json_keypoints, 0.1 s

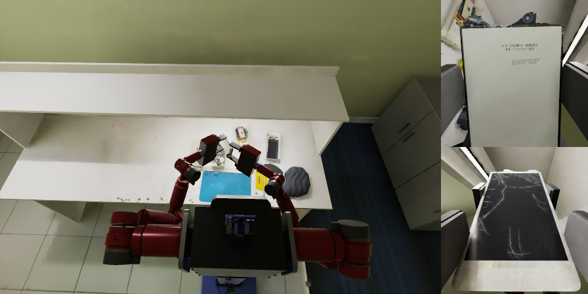R 470 14 298, 58 82 -2, -28 18 -94, 70. L 520 62 293, 66 -67 -33, 28 -19 94, 70. Camera -160 43 1329, 53 2 -85, 3 -100 -1
{"right": {"points": [401.4, -83.7, 300.7, 483.1, 6.6, 340.9, 457.8, 22.4, 256.0]}, "left": {"points": [440.1, 142.4, 333.5, 532.1, 53.2, 335.8, 507.0, 70.7, 251.0]}}

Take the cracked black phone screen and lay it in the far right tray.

{"right": {"points": [401.5, -83.9, 300.6, 481.7, 7.2, 336.2, 459.3, 21.3, 260.7]}, "left": {"points": [439.9, 142.4, 333.2, 533.0, 52.4, 339.2, 505.8, 71.5, 247.0]}}
